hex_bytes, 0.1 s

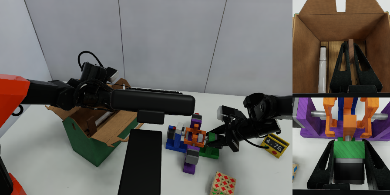R 218 513 416, -75 63 20, 24 -2 97, 36. L -106 454 544, 44 62 65, 83 0 -56, 5. Camera 593, 0 63 78, 100 0 0

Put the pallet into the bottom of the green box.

800800800800800800FFF7EB7FF810800800800FFF
